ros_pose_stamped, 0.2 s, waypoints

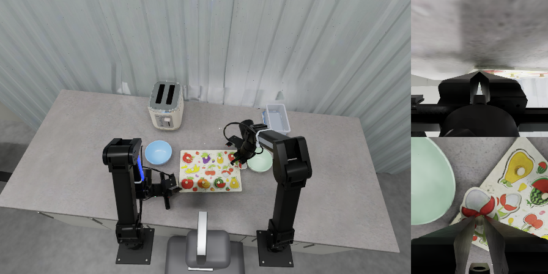R 345 -160 88, -2 10 -99, -64 77 9, 11. L 226 123 16, 23 -80 -55, 96 27 0, 0. Camera -104 19 1037, 52 -1 -86, 2 -100 2
right_pose: {position: {x: 0.3454, y: -0.1601, z: 0.0876}, orientation: {x: -0.337, y: 0.940, z: 0.051, w: 0.008}}
right_gripper: {position: 0.0114}
left_pose: {position: {x: 0.2261, y: 0.1227, z: 0.0163}, orientation: {x: 0.533, y: 0.702, z: -0.284, w: 0.377}}
left_gripper: {position: 0.0000}

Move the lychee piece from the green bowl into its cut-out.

right_pose: {position: {x: 0.3457, y: -0.1490, z: 0.0855}, orientation: {x: -0.241, y: 0.969, z: 0.058, w: -0.007}}
right_gripper: {position: 0.0000}
left_pose: {position: {x: 0.2250, y: 0.1304, z: 0.0060}, orientation: {x: 0.535, y: 0.719, z: -0.264, w: 0.356}}
